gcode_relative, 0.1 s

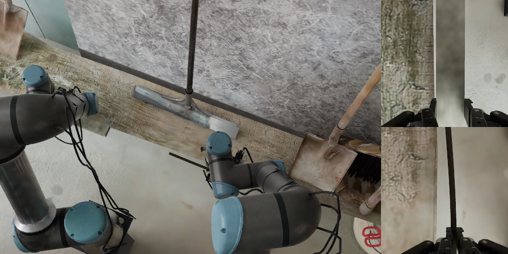R 353 43 407, -1 0 -100, -100 -3 1, 9. L 340 659 411, 0 1 -100, -100 -2 0, 41. Camera -78 -40 1994, 33 13 -94, 38 -93 0

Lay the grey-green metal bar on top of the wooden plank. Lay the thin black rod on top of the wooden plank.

T1 G91 G1 X14.2 Y0.4 Z-1.9 A0.0 B0.0 C0.0 S0.0
T2 G91 G1 X15.0 Y0.1 Z-0.6 A0.0 B0.0 C0.0 S0.6
